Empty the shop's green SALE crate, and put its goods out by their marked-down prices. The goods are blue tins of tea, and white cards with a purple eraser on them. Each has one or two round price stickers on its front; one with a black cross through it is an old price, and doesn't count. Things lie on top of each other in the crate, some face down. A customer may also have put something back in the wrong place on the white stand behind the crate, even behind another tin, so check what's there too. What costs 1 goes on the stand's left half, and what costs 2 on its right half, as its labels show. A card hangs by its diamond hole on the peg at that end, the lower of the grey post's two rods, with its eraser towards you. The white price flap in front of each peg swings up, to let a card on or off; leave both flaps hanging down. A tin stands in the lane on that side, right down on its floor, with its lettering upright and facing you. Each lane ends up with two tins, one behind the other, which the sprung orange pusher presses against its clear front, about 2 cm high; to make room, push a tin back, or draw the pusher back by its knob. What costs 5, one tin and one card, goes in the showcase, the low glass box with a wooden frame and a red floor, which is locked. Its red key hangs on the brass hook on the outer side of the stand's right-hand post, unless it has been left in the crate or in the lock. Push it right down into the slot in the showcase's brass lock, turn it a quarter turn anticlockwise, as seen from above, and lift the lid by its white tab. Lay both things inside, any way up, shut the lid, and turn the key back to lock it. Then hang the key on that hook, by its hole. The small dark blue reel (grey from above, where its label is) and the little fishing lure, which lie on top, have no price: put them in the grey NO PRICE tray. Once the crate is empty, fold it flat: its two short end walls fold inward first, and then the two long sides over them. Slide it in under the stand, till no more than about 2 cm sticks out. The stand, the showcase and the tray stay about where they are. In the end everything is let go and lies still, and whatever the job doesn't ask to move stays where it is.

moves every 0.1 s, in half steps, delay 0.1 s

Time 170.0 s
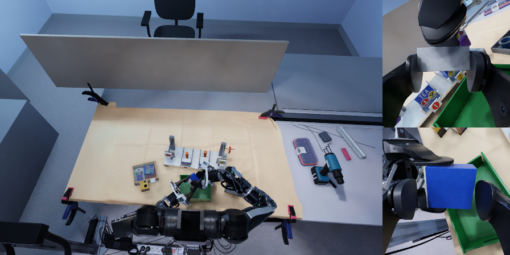C556 R509770350417555510540546580069e589749308 L507771349579482558558553438051e422763292

R588496496519514489500e549472429 L487516523473478502490
R605516487522522489500 L485518534457466499490
R621522484527526486500 L484520543446458498490
R634530476528528481500 L484520546440452495490
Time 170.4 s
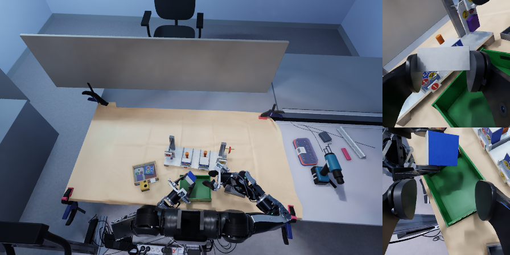C556 R527768350422556529551529581069e599740295 L502776356566501575568540439051e424764291

R636532473525528482500 L485518547438452494490e572544496
R622532472519524482500 L490516548438452494490e594548511
R608532471515522484500 L490512551439448493490
R577528477508516486500 L496506553445452492490
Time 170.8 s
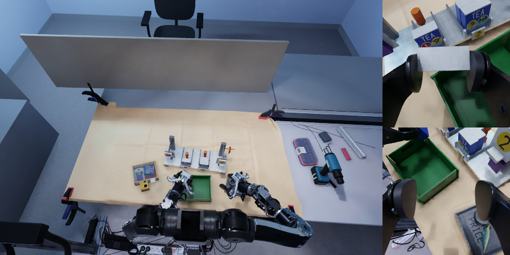C556 R550770349434551555566506575069e607723278 L497784364536542584588515455051e436771292

R550526479502508488500 L498500557449454493490
R524512489499504494500 L500498551461464494490e606512559
R512508494 L504496544474474494490e592504542
R504502501 L509498533484484495490
